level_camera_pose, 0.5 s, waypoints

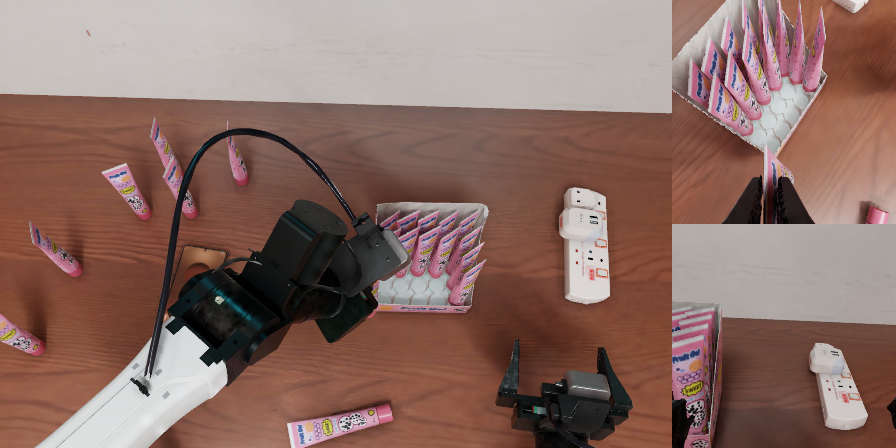R 270 682 157, 16 6 99, 98 -15 -15, 96. L 34 643 240, 57 73 37, 52 4 -86, 6. Camera 878, 0 90 44, 100 0 0
R567671289516506599598485485096 L508661310557573537552504414006

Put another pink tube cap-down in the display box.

L526661320558573536548505412000
